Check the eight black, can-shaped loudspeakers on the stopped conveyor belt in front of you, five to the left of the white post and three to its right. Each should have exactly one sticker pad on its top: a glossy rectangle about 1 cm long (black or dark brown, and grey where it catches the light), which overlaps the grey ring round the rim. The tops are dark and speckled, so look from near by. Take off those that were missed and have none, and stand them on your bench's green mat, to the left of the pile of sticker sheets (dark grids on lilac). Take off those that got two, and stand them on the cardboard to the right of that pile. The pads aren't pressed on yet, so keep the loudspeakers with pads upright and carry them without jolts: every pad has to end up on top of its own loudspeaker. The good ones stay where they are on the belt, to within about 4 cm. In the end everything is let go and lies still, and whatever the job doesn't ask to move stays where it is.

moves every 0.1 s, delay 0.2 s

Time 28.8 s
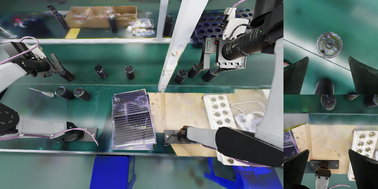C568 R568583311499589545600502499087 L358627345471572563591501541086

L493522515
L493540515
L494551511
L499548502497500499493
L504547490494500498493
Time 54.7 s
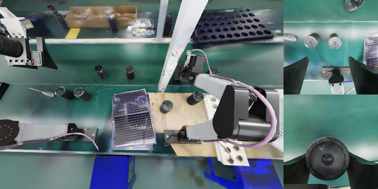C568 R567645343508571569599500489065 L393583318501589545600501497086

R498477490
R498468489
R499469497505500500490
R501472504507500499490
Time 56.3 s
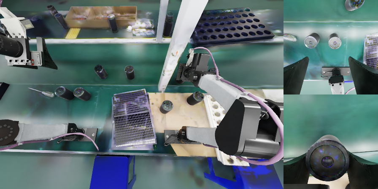C568 R566638338507573568599500489065 L393583318501589545600501497086

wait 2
R500492496
R499485490
R498470480
R497460473
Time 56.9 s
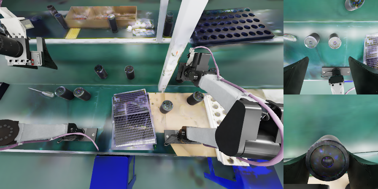C568 R566636337507572569599501489065 L393583318501589545600501497086

R496450466
R496446461
R496457452
R495469445
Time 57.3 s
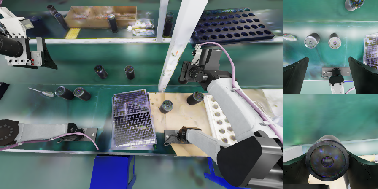C568 R565622327507573568599501490065 L393583318501589545600501497086

R495488440498501500490
R496500439
R492512445495498500490
R488521450493496500490
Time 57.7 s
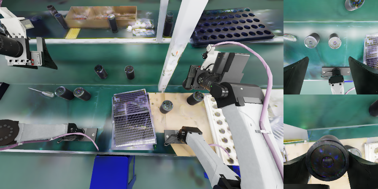C568 R563607308507569572600501490065 L393583318501589545600501497086

R476522461492488500490
R466522467492481500490
R455521476492473499490
R448522481491468498490
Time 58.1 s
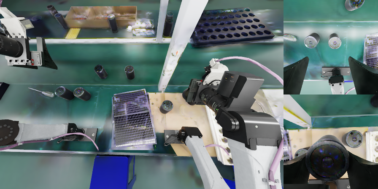C568 R558605293501567575600501498065 L393583318501589545600501497086

R440522488491465497490
R437522492491464496490
R432522501491468496490
R429521506492471495490
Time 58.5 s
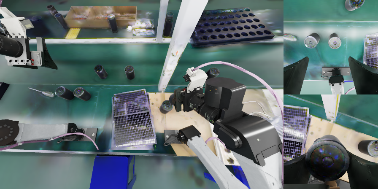C568 R539605287472567569593501537065 L393583318501589545600501497086

R426519508493475495490
R426513509495478495490
R426508511497482496490
R426509511497484496490
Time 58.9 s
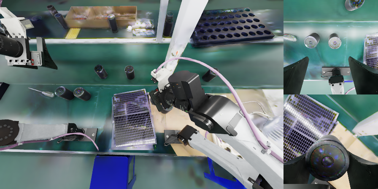C568 R513609290452570552574500567065 L393583318501589545600501497086

R426509511497487497490
R426510511497488496490
R426511511497490496490
R424511511498490497490
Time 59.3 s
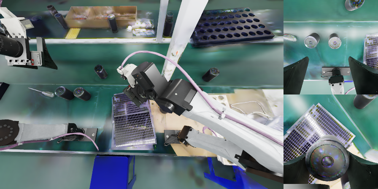C568 R487609295444571542560500580065 L393583318501589545600501497086

R424512511498492497490
R425513511498492497490
R430517510498493497490
R436522508498494496490
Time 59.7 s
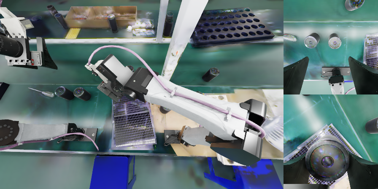C568 R461608300440571536551500586065 L393583318501589545600501497086

R444530505498495495490
R448537504498496495490
R457548503497497494490
R464556503497497494490
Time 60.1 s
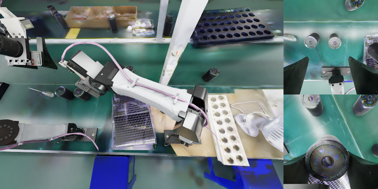C568 R438609304436570532546501589065 L393583318501589545600501497086

R472566502497498494490
R477571501498498495490
R486570498498498495490
R495571494497499493490
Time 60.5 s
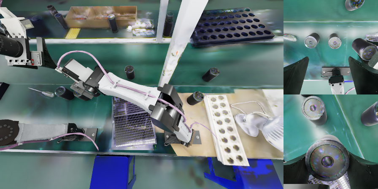C568 R426621307436570531544501590065 L393583318501589545600501497086

R504569492496499491490
R508567491496499490490
R510555491496499491490
R510544491496499491490
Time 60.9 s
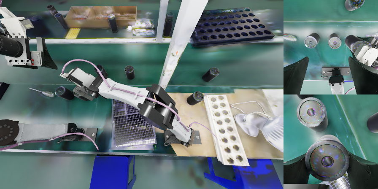C568 R421632308434568531543501590065 L393583318501589545600501497086

R508538491496499492490
R508536492497499492490
R508536492497499492490
R508536492497499492490
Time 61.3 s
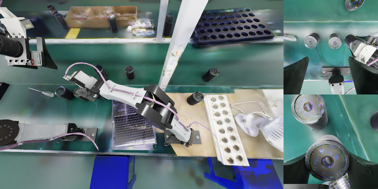C568 R422635308435569531543500590065 L393583318501589545600501497086

R507533493497500493514
R506523495498500495506
R503509498499500498521
R502504500500501499514
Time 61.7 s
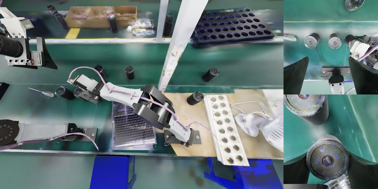C568 R423643306438573529542500591070 L393583318501589545600501497086

R502504500500501499510
R502503500
R501502500
hold
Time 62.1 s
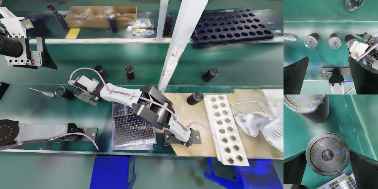C568 R423644306439574528542500591087 L393583318501589545600501497086

hold
R508487496
R516473493
R526449488
R530418486501500504500
R524406489503500508500
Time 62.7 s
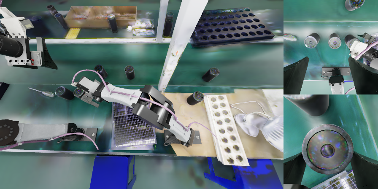C568 R428647304443578526542500591087 L393583318501589545600501497086

R519413491504500509500
R513446494502500506500
R508472497501500503500
R504485498
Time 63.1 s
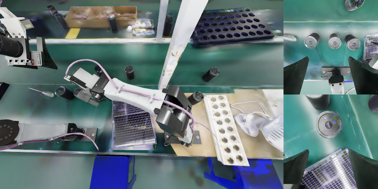C568 R435625300441576528542500591087 L393583318501589545600501497086

R503485499
R503485499
R503485499
R502484499501500503500
